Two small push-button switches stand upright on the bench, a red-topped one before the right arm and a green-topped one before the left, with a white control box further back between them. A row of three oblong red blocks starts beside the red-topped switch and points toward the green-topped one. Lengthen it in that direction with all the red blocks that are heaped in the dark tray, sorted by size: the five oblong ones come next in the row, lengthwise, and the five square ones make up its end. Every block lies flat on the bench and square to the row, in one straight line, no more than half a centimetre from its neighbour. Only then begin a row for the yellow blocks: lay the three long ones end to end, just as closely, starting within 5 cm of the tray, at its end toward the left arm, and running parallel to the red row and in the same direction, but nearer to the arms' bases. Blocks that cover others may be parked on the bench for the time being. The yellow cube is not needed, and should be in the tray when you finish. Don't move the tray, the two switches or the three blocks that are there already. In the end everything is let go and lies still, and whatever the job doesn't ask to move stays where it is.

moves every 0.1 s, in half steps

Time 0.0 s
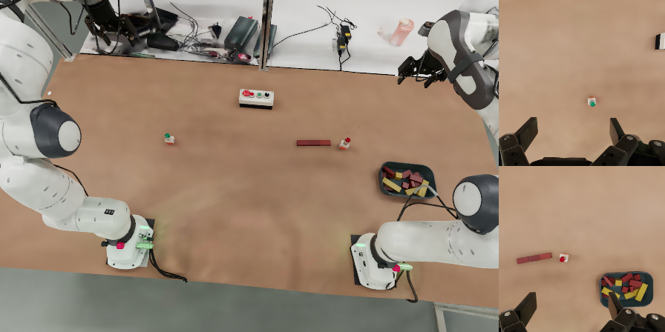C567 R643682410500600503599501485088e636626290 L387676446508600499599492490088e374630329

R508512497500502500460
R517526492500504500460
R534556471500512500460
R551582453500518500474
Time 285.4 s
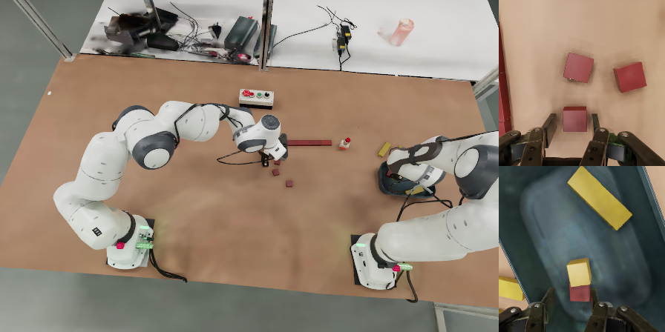C567 R675786370505599510452511413048e643629304 L521794387500600500501500400047e425665348

R490524498
R494522499
R498522499
R503522499
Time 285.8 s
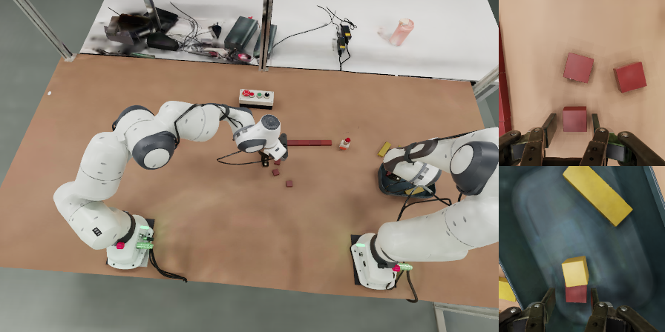C567 R673789370505599510453511413048e643630307 L521794387500600500501500400047e425665348

R504520502
R503520503
R504518506
R499512502
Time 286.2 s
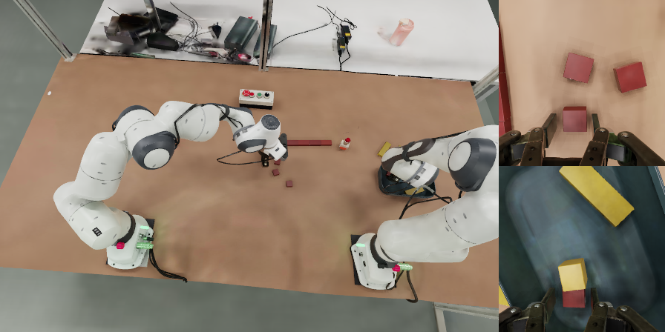C567 R673791370505599510453511413048e643631310 L521794387500600500501500400047e425665348

R495506498
R495502498
R496498500
R496498500
R496498500
R496498500
R496498500
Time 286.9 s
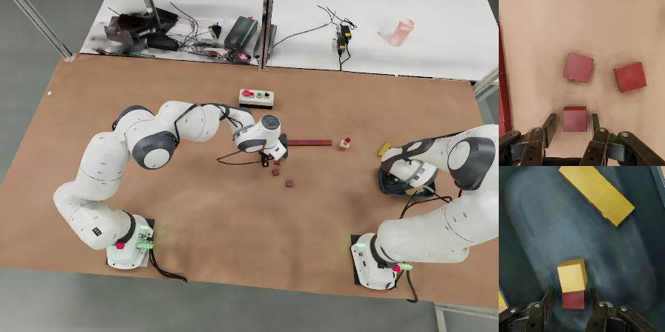C567 R673792370505599510453511413048e644632311 L521794387500600500501500400047e425665348

R496500498
R495500496
R496502494
R496502494
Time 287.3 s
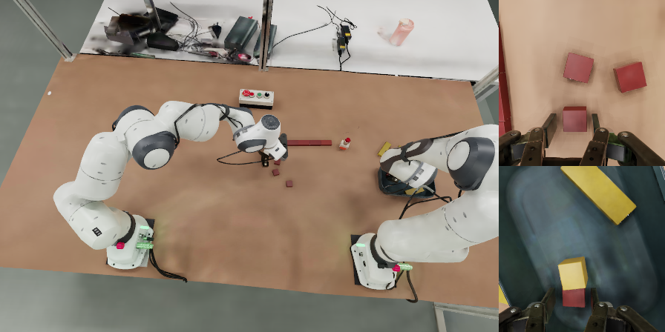C567 R673792370506599511454512412048e643632311 L521794387500600500501500400047e425665348

R498500495
hold
hold
hold
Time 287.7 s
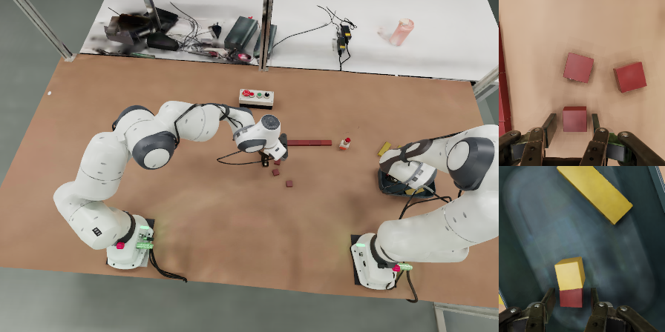C567 R672792369506599510453512413048e643632311 L521794387500600500501500400047e425665348

hold
hold
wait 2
R499496502 L500498500500500500460
R499494502 L500498500500500500460
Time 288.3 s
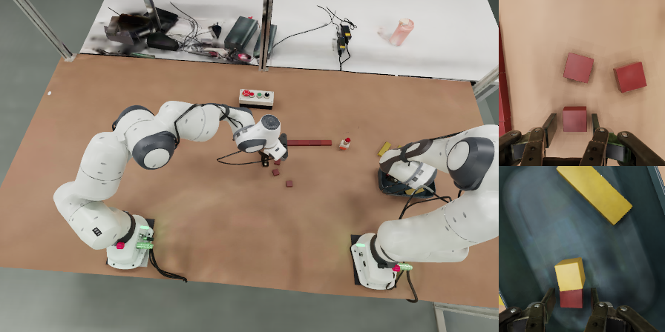C567 R673792369506599510453512413048e643632311 L521794387500600500501500400038e425665348

R499494502 L495484498500500500460
R499494502 L490470493500500500471
R499494502500498500460 L487448494500500500473
R499494502502498501460 L485426494500500500473
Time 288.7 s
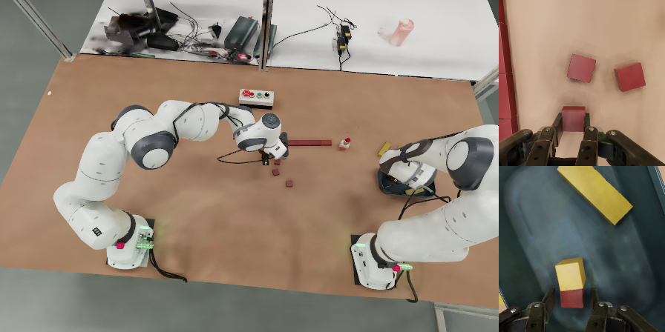C567 R673792369506599510453512413040e643632311 L521791387500600501501501400027e425663347

R495484498502498501460 L468424503498500499473
R490472493502500501468 L451430511
R489462491502500501472 L422450529
R486454487501500503472 L398468543494498499490
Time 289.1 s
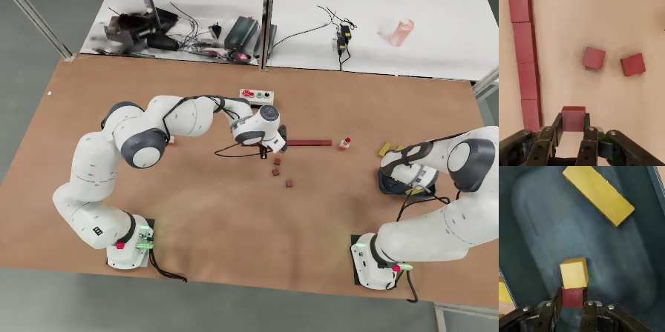C567 R673790370508599511454513412028e643631308 L516781393499600504500504400027e420658346

R483442484500500504472 L371488555492498499490
R484432482 L356498559491496496490
R479412482 L360510556492496494490
R476396481 L367518553494498493490
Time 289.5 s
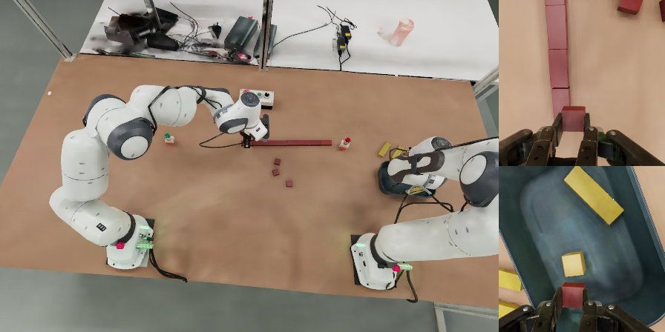C567 R671782369507599510454512412028e643627296 L496781405497600502501502400027e411653349

R441404490500498504490 L396530537494498493490
R409418499501494503490 L423540527496498494490
R362446505499490502490 L456546511497498492490
R332472509496486500490 L479552502499498493490
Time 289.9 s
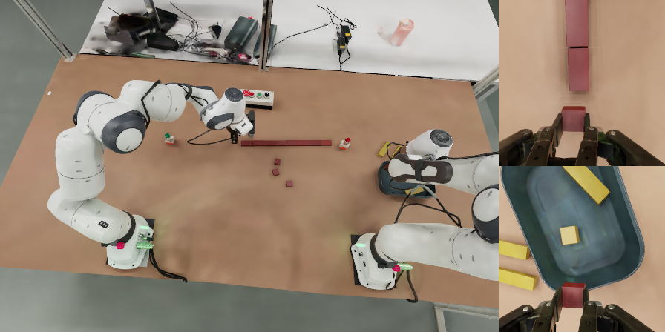C567 R658771370505599511456512411028e642626280 L484786411497600501501501400027e406652352

R313494512493484501490 L495546496499498493490
R309506517493482501490 L502540495499498493490
R308512519492482503490 L501526494499500493490
R311518522490482502490 L497514492
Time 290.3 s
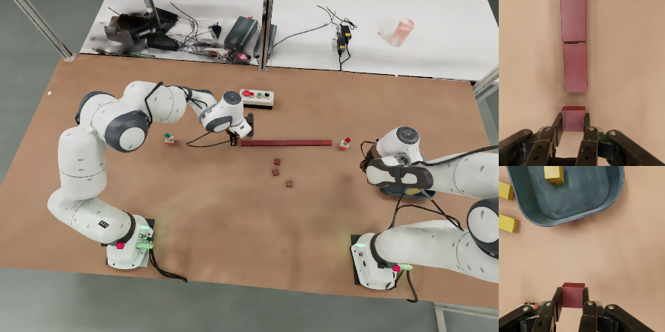C567 R629770372504599511466512407028e638626280 L483791411498600500501500400027e407654353

R312524529488482501490 L496506494
R309530536487482501490 L495504496
R306534539486480503490 L497504497
R301538539486480503490 L497502497
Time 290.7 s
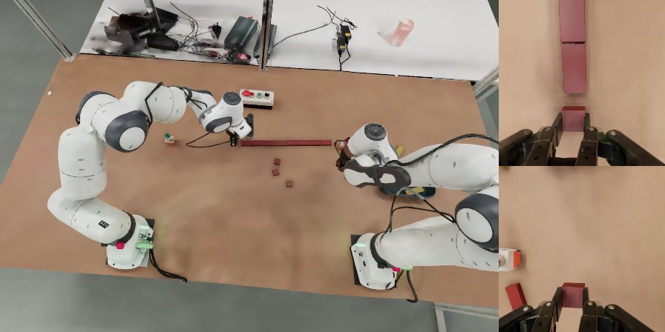C567 R602771374503599511477511403028e632626288 L483792410499600500501500400027e407654353

R299540541484480502490 L495502496
R298542538484482502490 L495500496
R293542538484482502490 L495496498
R292542535484482502490 L497494497
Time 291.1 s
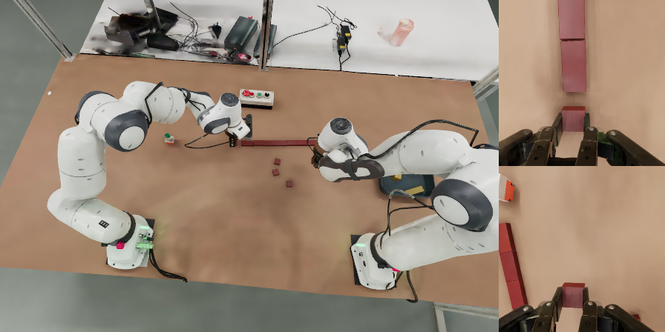C567 R574773379501600508488508401028e622629301 L482793410500600500501500400027e406654354

R290544535484484502490 L500492496
R289544534486484503490 L502494496
R293552534487486501490 L502496496
R300558532487486501490 L503500497
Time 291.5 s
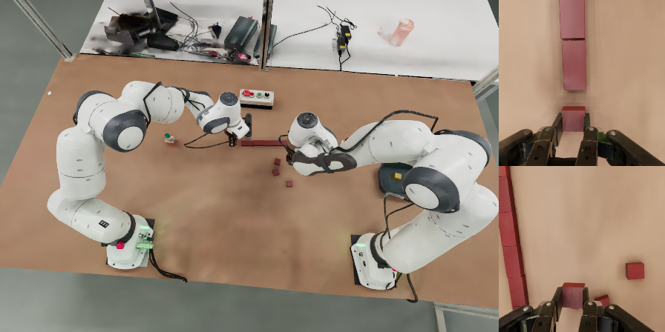C567 R546776382499600505497505400028e611636313 L482791410500600500501500400027e406653353

R330568530489490500490 L503502497
R357574527490492498490 L503502497
R396582524492496499490 L503502497
R422584523493498497490
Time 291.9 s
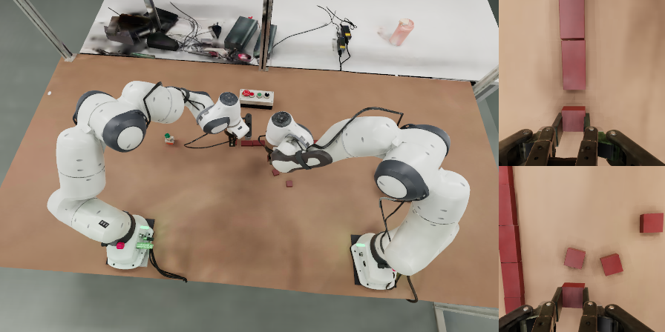C567 R526783385499600503501503400028e601646322 L482791410501600500501500400027e406653353

R451572518493498497490
R470558513495500498490
R484538506
R494522499
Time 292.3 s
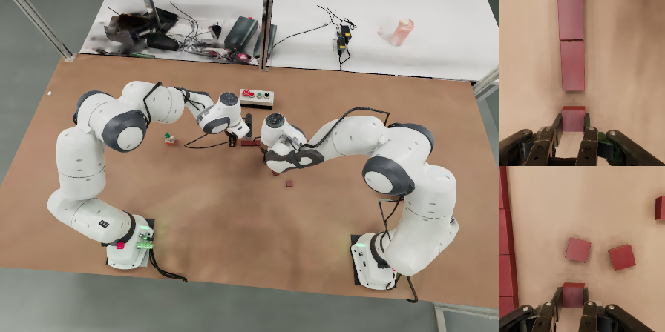C567 R523789387499600501501501400028e597651326 L483791410501600500501500400027e406653353

R495516498
R493514497
R493514497
R493514497
R493514497
R493514497
R493514497
R494512499
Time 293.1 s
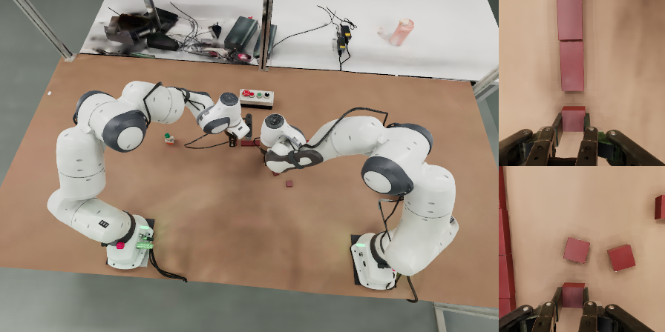C567 R523790386500600501501501400028e596652326 L483791410500600500501500400027e406653353

R496508500
R495504502
R497500501
hold
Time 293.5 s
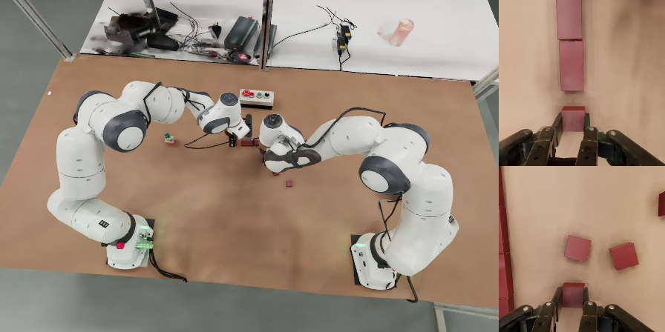C567 R522791387500600500501500400028e596653327 L482792410500600500501500400027e406653353

R501496498
R502496496
R502498496
R502498496
R503498497
R503498499
R503498499
R503498499
R503498499
R503498499
R503498499
R503498499
R503498499
R503498497500500500520 L502500501
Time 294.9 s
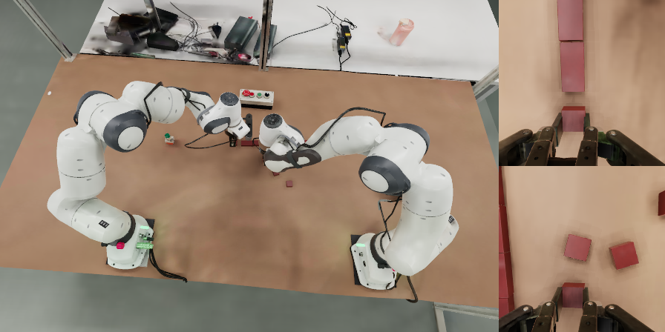C567 R522791387500600500501500400028e596653327 L483792410500600500501500400027e406653353

R503498497500500500520 L506502501
R505482493500500500520 L513504499500498500490
R510466491500500500515 L520506500
R523440488 L522508499
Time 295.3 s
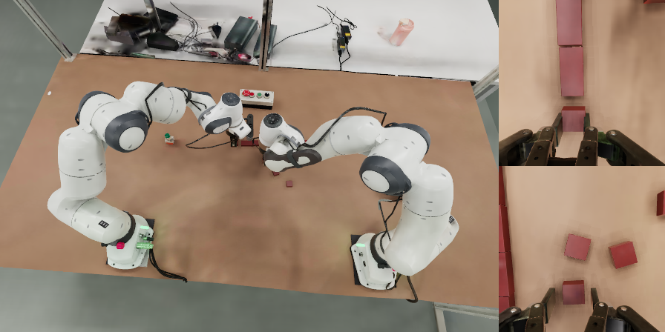C567 R522790387500600500501500400048e597652326 L484792410501600500500500400027e407654353

R536418487500498500500 L520508500
R581420479 L515506500
R619428472500494500500 L510504502
R659450461497492501500 L505502504
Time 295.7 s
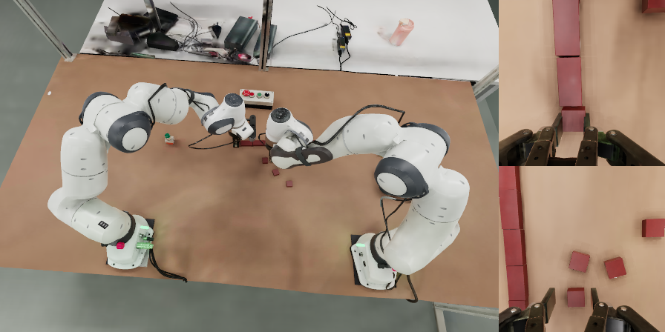C567 R532780386502600501502501400048e603644321 L487793409501600499500499400027e408655354

R681464451497492503500 L503500503
R689476448499492506500
R687480447501492507500
R685482446503490508500 L501500503
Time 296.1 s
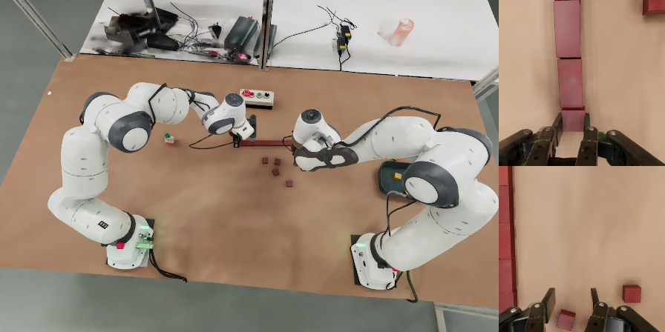C567 R560778381503600498506498400048e615635313 L487793409501600499500499400027e408656354

R683482447504490506500 L501500503
R680480452506490507500
R681478457506490507500
R680478459506490507500
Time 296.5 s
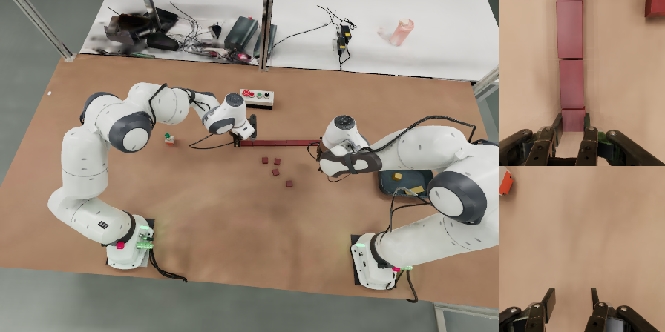C567 R588778374503600497511496401048e625629302 L488793410501600499502499400028e408656354

R679476461508490508500
R676476462508490508500
R674476463508490508500
R673478464510490507500
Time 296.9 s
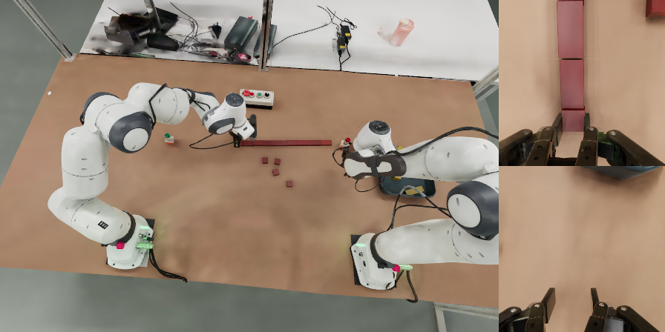C567 R616777367502600495516495401048e632626291 L488793410500600500502499400028e408656354

R671478468510488507500
R673478469511488505500
R677478471509486504500
R677478471510488502500
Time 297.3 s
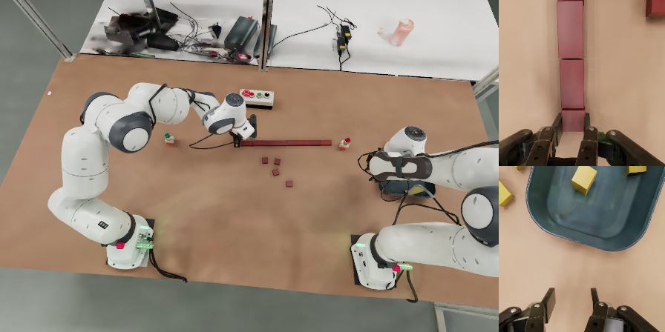C567 R643776362501600496520496402048e638626283 L488793410500600500502499400028e408656354

R677480471510488502500
R677480471508488501500
R677482471508488501500
R673482473506490501500
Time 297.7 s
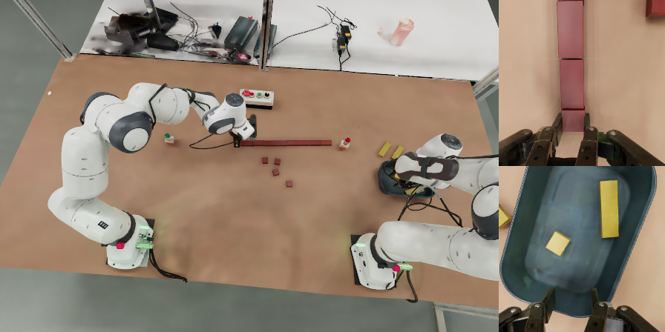C567 R669776355499600498524498403048e642626279 L488793410500600500502499400028e408656354

R675480481506490501500
R653482489505492498500
R637488490501492498500
R611496496499494497500
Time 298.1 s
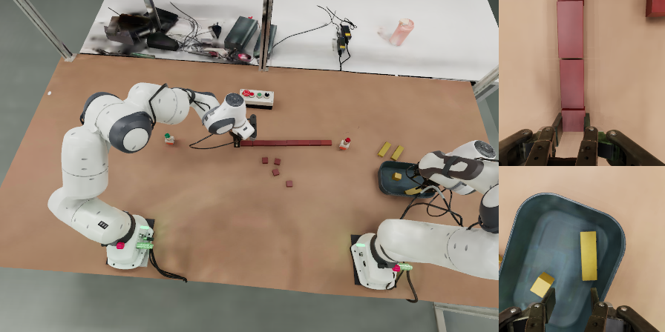C567 R689773351499600501527502404048e645626278 L488793410500600500502499400028e408656354

R592502499497494497500
R571504503
R555504504
R541504507
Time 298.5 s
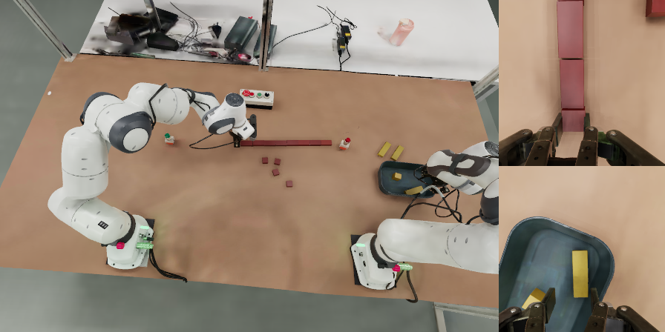C567 R697773350500600500528500404048e647626281 L488793410500600500502499400028e408656354

R532502507
R527502508
R525500509
R525500509
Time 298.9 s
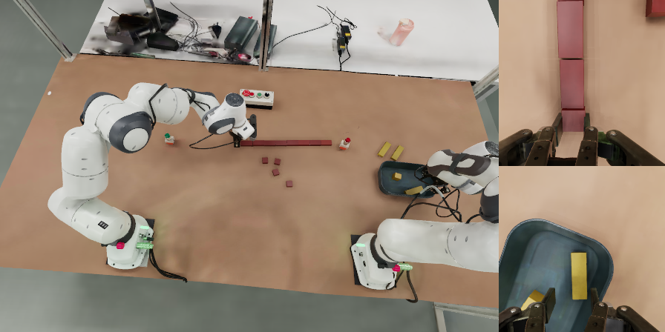C567 R698773350500600500529500404048e647626282 L488793410500600500502499400028e408656354

R525500509
R522500510
R514502508
R506502507
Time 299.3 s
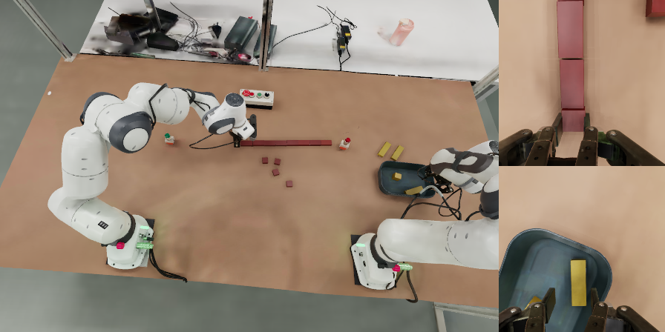C567 R701773350500600500529500404048e647626283 L488793410500600500502500400028e408656354

R498502505
R494500504
R493498501
R496498500
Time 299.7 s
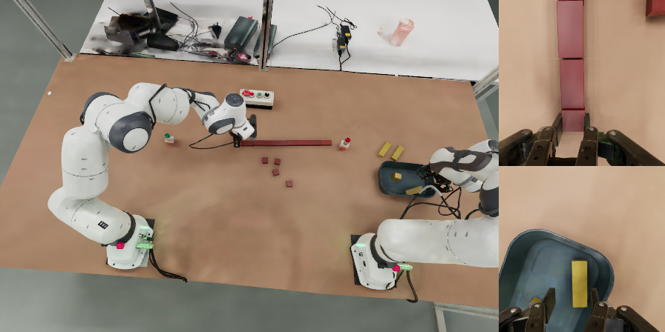C567 R701773351500600500529499404048e648627285 L488793410500600500502500400028e408656354

R496498498
R496498498
R496498498
R496498500
R496498500
R496498500
R496498500
R496498500
R496498500
R496498500
R496498498
R496498498
R496498498 L500500500500498500520
R496498498 L500500500500498500520
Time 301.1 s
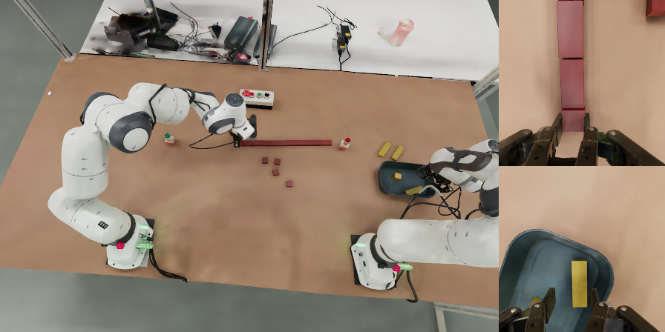C567 R701773351500600500529499404048e648627285 L488793410500600500502500400031e408656354

R496498498 L500500500500498500520
R497496501 L500500500500498500513
R497496501
hold
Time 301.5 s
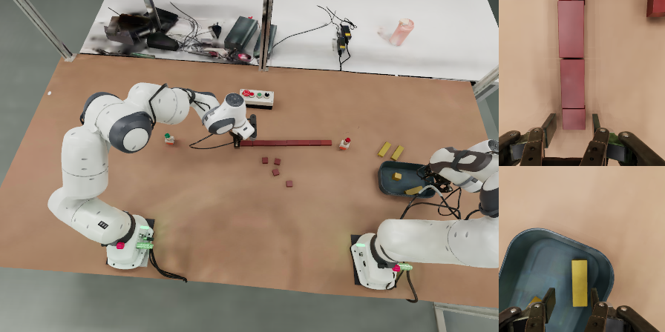C567 R701773351500600500529500404048e648626284 L488793410500600500503500400047e408656354

hold
hold
hold
hold
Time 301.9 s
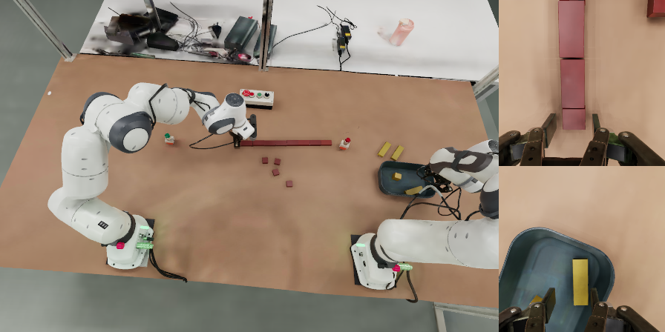C567 R700773351500600500529500404048e648626284 L488793410500600500503500400047e408655354

hold
L497484497
L493468495
L498444490
L502422486
L528420471500502500500
L551428459498504499500
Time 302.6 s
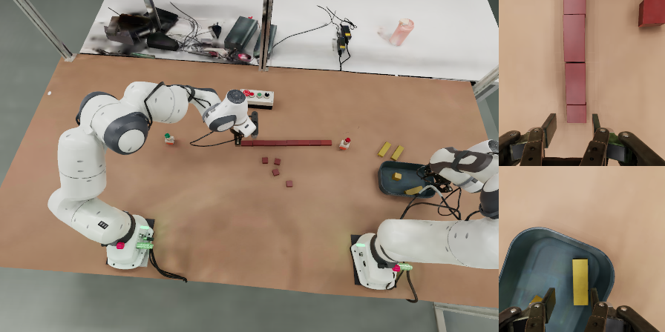C567 R700773351500600500529500404048e648626284 L490785410500600501502501400047e408653351

L578450436496506498500
L596470420496506498500
L615490408496506500500
L626504402496508500500
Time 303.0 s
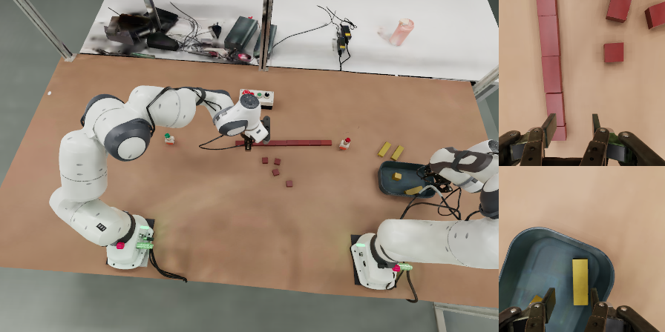C567 R700773351500600500529500404048e648626284 L503779399499600502498502400047e413652347

L618524414496508500500
L608538429496506498500
L582552457
L561558481
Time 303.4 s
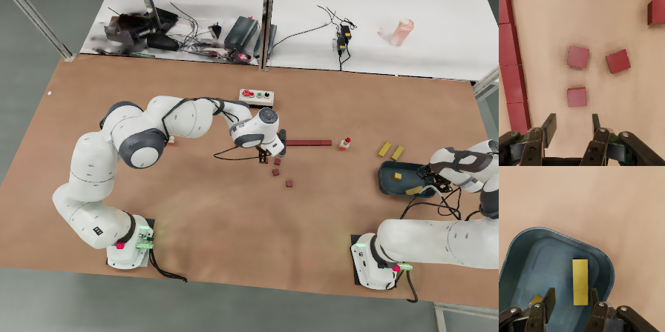C567 R700773351500600500529500404048e648626284 L518784386500600501495501400047e421658345

L535550500
L520538509
L507520510
L499502506
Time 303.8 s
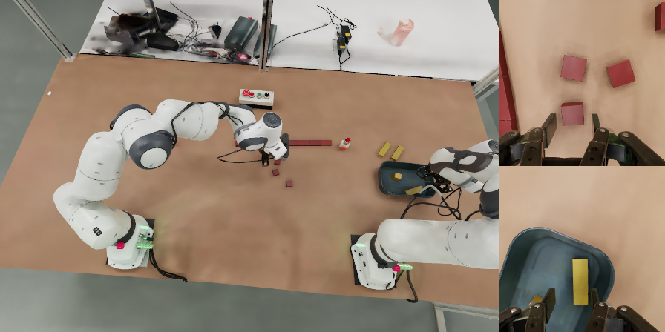C567 R700773351500600500529500404048e648626284 L521790386499600500495499400047e424663347

L498494504
L501492503
L501492503
L501492503
L501492503
L501492503
L501494503
L499494502
L499496502
